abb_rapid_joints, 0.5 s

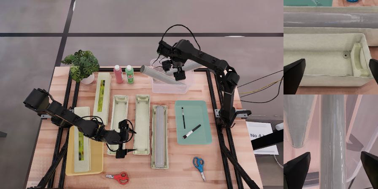R joints -36 114 108 -82 20 -45, 277 -189 172, 30 -18 -94, 95 17 27, 62. L joints -23 94 43 12 -17 -13, -122 56 94, -3 -81 -59, -100 3 0, 80. Camera -301 16 1025, 43 0 -90, 0 -100 0
T_ROB_R: MoveAbsJ [-36.1,113.6,107.5,-81.8,20.3,-45.3], vmax, fine, tool0;
T_ROB_R: g_MoveTo 62.5;
T_ROB_L: MoveAbsJ [-22.7,93.6,42.5,12.4,-17.1,-12.9], vmax, fine, tool0;
T_ROB_L: g_MoveTo 79.8;

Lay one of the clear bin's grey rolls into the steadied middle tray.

T_ROB_R: MoveAbsJ [-37.4,114.2,100.8,-75.3,21.1,-45.6], vmax, fine, tool0;
T_ROB_R: g_MoveTo 62.8;
T_ROB_L: MoveAbsJ [-23.3,96.4,41.2,16.4,-17.7,-13.3], vmax, fine, tool0;
